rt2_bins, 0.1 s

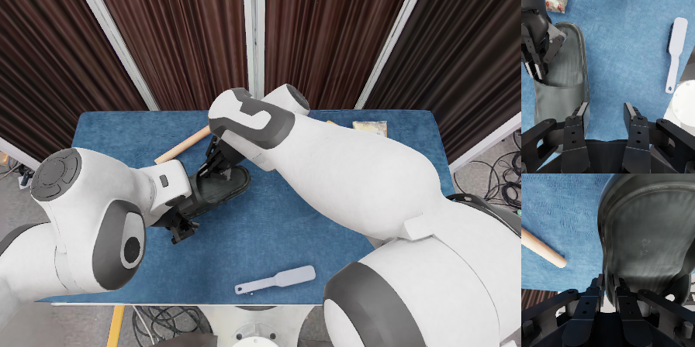R 519 160 131, -22 66 -72, -95 -32 0, 9. L 367 162 236, 13 -24 -96, -89 -46 0, 40. Camera 199 -8 883, 39 3 -92, 6 -100 -1

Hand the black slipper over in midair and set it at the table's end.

0 125 127 129 129 128 127 254 128 125 127 128 128 129 136
